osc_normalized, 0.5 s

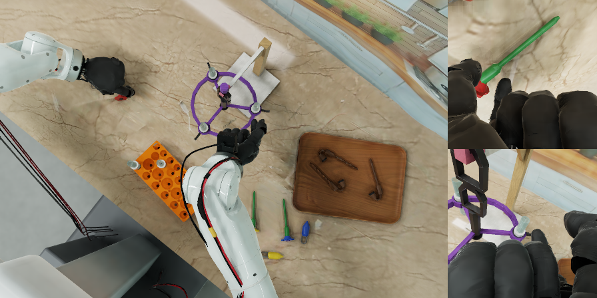R 541 -81 216, 100 2 -6, 6 -22 97, 30, tips -31 -114 188, -12 -157 200, -24 -119 109, -11 -114 98, 0 -120 88. L 418 281 21, -9 -9 -99, 72 -69 -1, 26, tips -42 134 200, -32 162 194, -32 128 106, -16 126 95, -5 130 83. Camera 352 -123 1292, 9 6 -99, 61 -79 0

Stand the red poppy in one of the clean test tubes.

[0.000, 0.000, 0.000, 0.000, 0.000, 0.000, 0.32, 0.000, 0.000, 0.000, 0.000, 0.000, 0.000, 0.000, 0.000, 0.000, 0.000, 0.000, 0.000, 0.000, 0.000, 0.000, -0.004, -0.001, -0.049, 0.000, 0.000, 0.000, 0.39, 0.000, 0.000, 0.000, 0.000, 0.000, 0.000, 0.000, 0.000, 0.000, 0.000, 0.000, 0.000, 0.000, 0.000, 0.000]
